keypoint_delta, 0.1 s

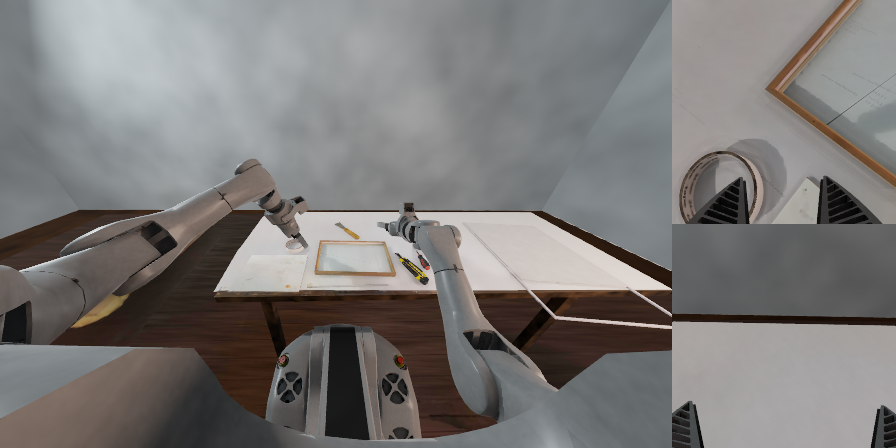R 259 437 752, 0 43 90, 100 0 0, 119. L -145 463 651, 21 88 42, 64 21 -74, 52. Base. Camera 547, 0 50 86, 100 0 0

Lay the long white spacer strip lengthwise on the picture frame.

L508495497486507481509514478 B500500500
